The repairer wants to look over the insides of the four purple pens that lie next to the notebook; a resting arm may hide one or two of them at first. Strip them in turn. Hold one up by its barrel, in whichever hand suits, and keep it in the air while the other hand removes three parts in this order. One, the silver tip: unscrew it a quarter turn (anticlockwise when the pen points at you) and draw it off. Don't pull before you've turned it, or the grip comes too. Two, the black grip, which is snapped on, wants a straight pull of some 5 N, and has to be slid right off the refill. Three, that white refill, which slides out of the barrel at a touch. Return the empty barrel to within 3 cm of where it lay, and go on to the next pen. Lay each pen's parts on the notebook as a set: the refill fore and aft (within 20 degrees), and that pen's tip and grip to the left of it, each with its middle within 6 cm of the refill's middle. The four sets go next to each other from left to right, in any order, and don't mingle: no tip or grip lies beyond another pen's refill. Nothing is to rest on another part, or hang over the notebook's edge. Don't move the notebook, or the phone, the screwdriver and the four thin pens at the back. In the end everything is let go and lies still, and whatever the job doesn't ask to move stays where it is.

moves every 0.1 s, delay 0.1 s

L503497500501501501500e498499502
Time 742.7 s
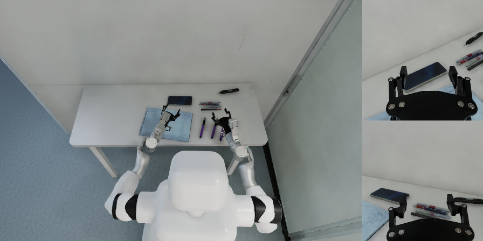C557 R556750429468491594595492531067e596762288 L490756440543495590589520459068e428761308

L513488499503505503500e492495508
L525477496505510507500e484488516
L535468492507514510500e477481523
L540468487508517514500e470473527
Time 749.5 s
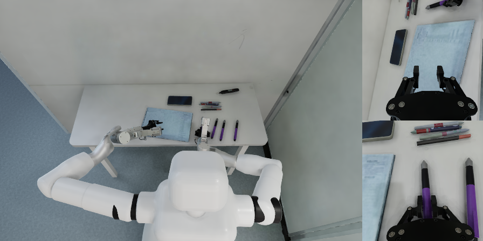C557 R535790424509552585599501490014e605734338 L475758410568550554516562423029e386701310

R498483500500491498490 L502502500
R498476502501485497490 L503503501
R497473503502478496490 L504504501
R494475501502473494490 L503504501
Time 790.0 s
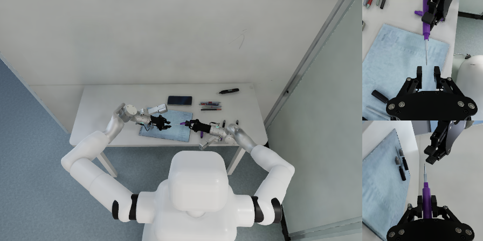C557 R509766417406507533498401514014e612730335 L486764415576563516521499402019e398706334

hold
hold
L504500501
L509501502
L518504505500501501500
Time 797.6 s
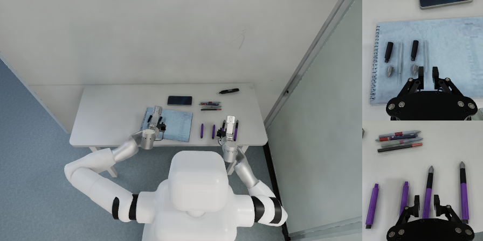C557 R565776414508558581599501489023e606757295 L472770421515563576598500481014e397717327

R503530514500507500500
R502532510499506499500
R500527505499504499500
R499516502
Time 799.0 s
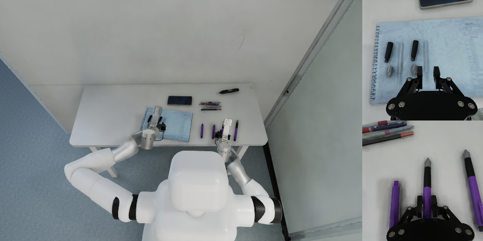C557 R566790419516558580598500480014e601759297 L472770421515563576598500481026e397717327

R500501500500500500487
R500497500500499500487 L501498500500502501500
R500492499 L502497499501504502500
R499483500500492499490 L505494498504509504500
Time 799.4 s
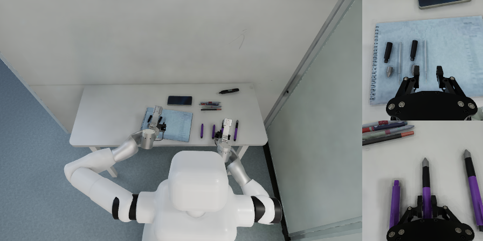C557 R566790418515558580598500481014e603758297 L472769421516563576598501478027e396716326

R498475502501487497490 L507494495505512506500
R497470503502480495490 L508495494506513507500
R491472503502475495490 L509496494506514507500
R490474503503474494490 L510498493505515507500
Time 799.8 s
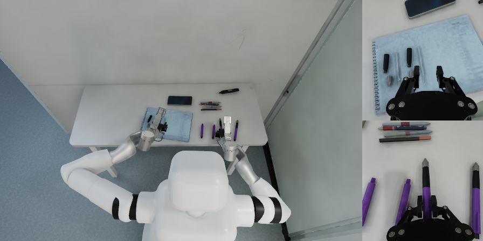C557 R562782418495559581599495509014e613751299 L476766419526558577591512460027e394714324

R486477502503473494490 L510497493505514507500
R484479502504473494490 L510498493506514507500
R484481502504474494490 L511498493506514507500
R483484502505474494490 L510499493506514507500
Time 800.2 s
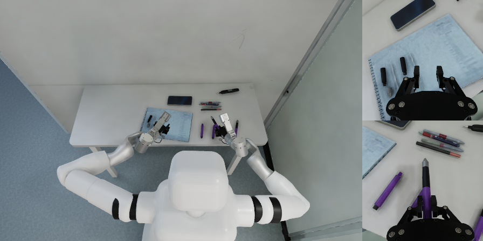C557 R556776418471558576590489543014e625740303 L480765417536554576581523446027e393712323

R482484503505474495490 L511498494506514507500
R481486503505474495490 L511499494505514507500
R480486504506473496490 L512499495506515506500
R480488503506473497490 L511499496506514506500
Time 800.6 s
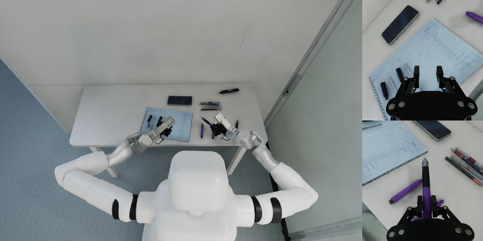C557 R545771417444557560561479576014e629730311 L487763414548551571562537431027e392710322

R480489503506474497490 L509500496506513507500
R478490503507474497490e490489529 L511499496506514507500
R478490503507474498490e486490532 L511500496506514507500
R479491503507474498490 L511500498506514507500
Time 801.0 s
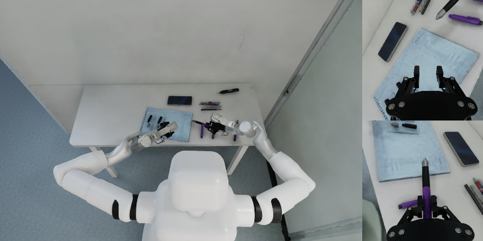C557 R536768416426555539527471592014e625727322 L491763412557550565543549425027e392708322

R478492503507474499490 L513500498506515507500
R478492503507474500490 L514500499506514506500
R480493504507475500490 L513500499505513506500
R485494505505482500490 L510501500504510505500
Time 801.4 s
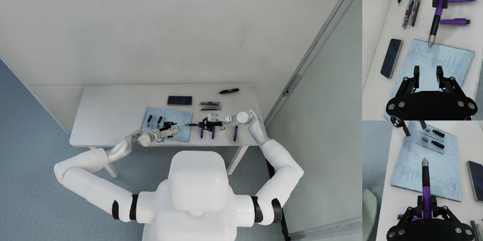C557 R527766416416553513490463592014e616725335 L496762411565550557523559422027e392707324

R490496505503489500490 L507500501503507503500
R496497503502495500490 L504501500501504501500
R499497503
R500497502
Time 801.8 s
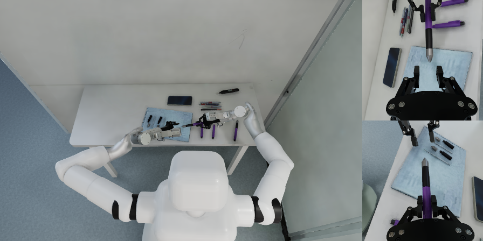C557 R525766417416553506482461590014e610724341 L498762411568550554517561423027e393707326

R499497501
R499497500
R499497500
R500498501
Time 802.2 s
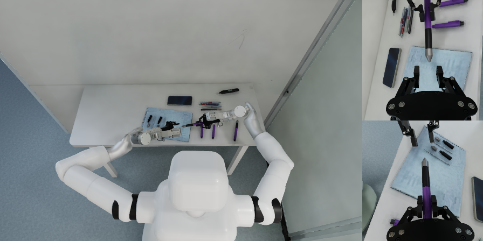C557 R525766417416553506481461590014e609724341 L498762411568550554516561423027e393707326

hold
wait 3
L505503503
L510505506
L518510510
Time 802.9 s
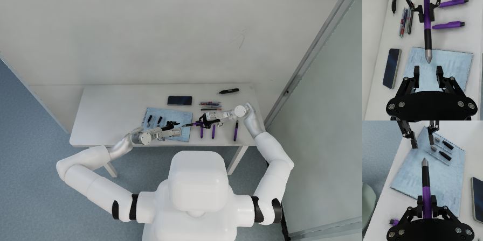C557 R525765417416553506481460590014e610724341 L500763412568550554516562423027e395708328

L523514512
L519511509
L512507505
L504504502500500500473
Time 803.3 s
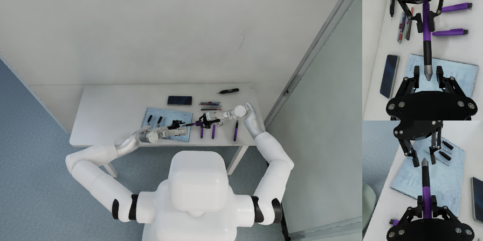C557 R525765417416553506481460590014e610724341 L507766415568550554516562423027e399710334

L501503500500500500473
L499502500500500500483
L499501500499499500487
L499501500499499500487
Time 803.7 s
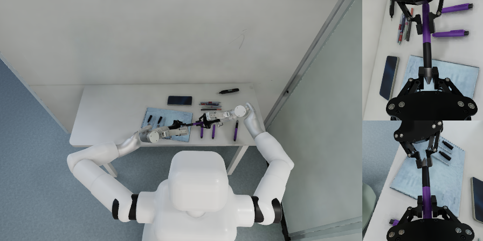C557 R525765417416553506481460590014e610724341 L507767416568550554516562423013e400711334

L499501500500500500487
hold
R500500500505500502490 L499501500496500499490
R500500500509500503490 L500501500491500498490
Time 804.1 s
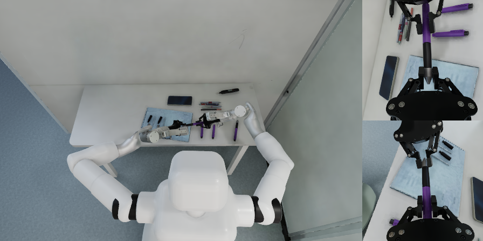C557 R525766417415553507481458589014e611724340 L507767415568550553516560422013e400710335

R500499500517500505490 L500500500483500496490
R500498501524500507490 L500499501477500495490
R500498500527501508490 L500499501475500494490
R501498500528501508490 L501499501474500494490
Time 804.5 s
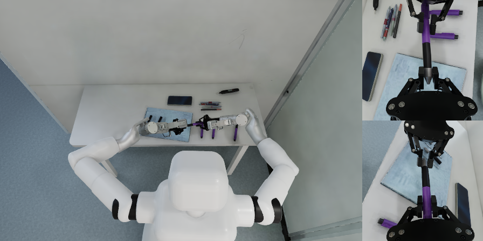C557 R524766417412542522484431570014e616728333 L507768415572560536519532407014e403709338

R501498499528500508490 L501499501473500494490
R501498500528501508490e509509483 L501499502473500494490
R501499501527501508490e504510486 L501499502474500494490
R500500499526500508490 L502499500475500493490
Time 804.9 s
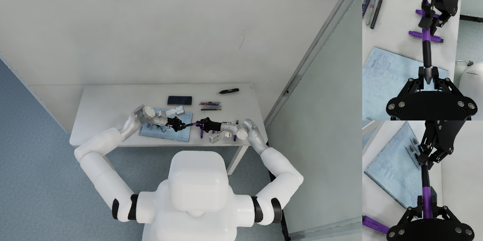C557 R525766417409522536491407534014e619732326 L507768415576564511520492402013e409709344

R500499500519500507490 L503499501482500495490
R500500500512501505490 L502500501488500497490
R499499500506501503490 L499500500495501499490
L496500500
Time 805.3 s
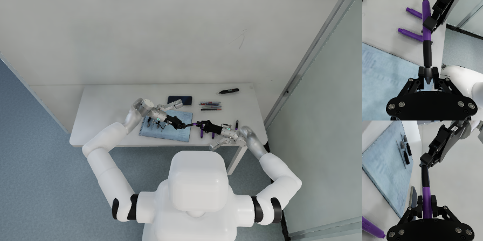C557 R525766416408509539496401514014e618735324 L507768414579561498519472406013e413709348

L486499498
L477500495500499500490
L469501496502492501490
L467501497504487501490
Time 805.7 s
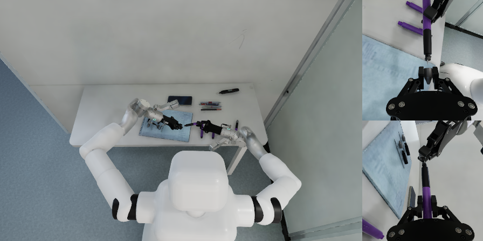C557 R525766417409508540497401514014e618736323 L500768414579562502523473406013e409709344

L468503502505480502490
L472505508506475503490
L478509511506474503490
L482513514506474504490
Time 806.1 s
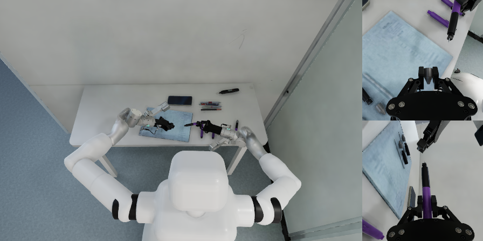C557 R525766417409508540497401514014e618736323 L488771418570563533555483418013e399710333

L487518513505474505490
L492521512505474505490
L496524508505475505490
L501526505504476505490
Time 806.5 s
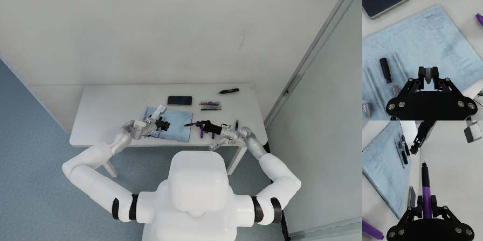C557 R525766417409508540497401514014e618736323 L481779425545564563584495445014e398716329

L505525501502481503490
L508522499501487502490
L506514500501493501490
L505509500
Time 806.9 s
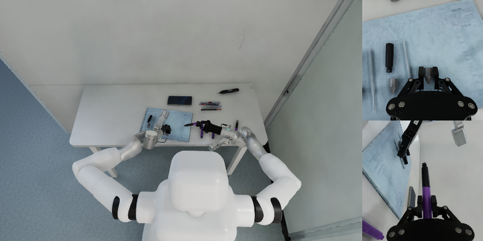C557 R525766417409508540497401514014e618736323 L482788426528564572593500464013e402722331

L501504501
hold
hold
hold
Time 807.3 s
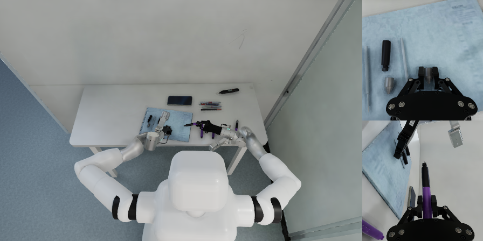C557 R525766417409508540497401514014e618736323 L482789426528564572593500464013e403723332

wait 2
L500495500500501500514
L500491500500501500510
L500481499500507500509
L502473498501514500500
L501466497502520500500
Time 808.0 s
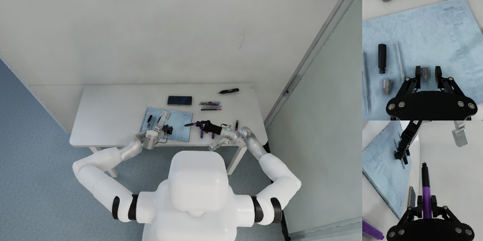C557 R525766417409508540497401514014e618736323 L484784425536564568589499454023e401720331

L504466493501525500500
L506469490501526500500
L508472489501526500500
L513477487501526500505
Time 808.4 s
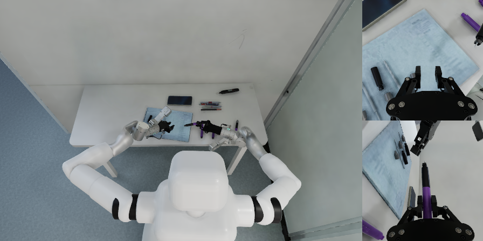C557 R525766417409508540497401514014e618736323 L489772419561563549564498423023e397712330

L516479489502526500505
L523483492502526500500
L526487494501525500500
L522492498501519500500
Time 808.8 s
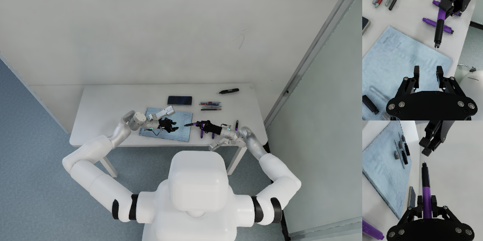C557 R525766417409508540497401514014e618736323 L498766413575562523530499405027e399708335

L515495502501512500500
L507498502500505500500
L503498502
hold
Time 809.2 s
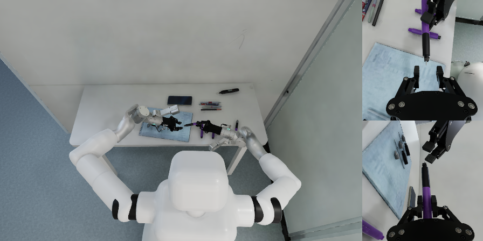C557 R525766417409508540497401514014e618736323 L502765414577562516520500402027e404708340

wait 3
L504500502
L508502503
L518504505500500501500
L525506506500499502500
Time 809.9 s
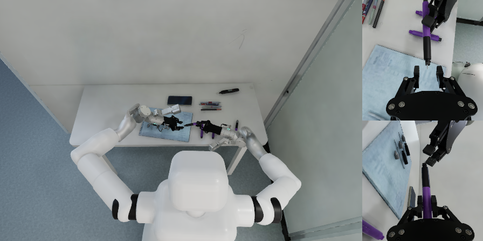C557 R525766417409508540497401514014e618736323 L505765415576562516521500402027e406708342

L527506505
L524505505
L515504504499500501500
L509502501
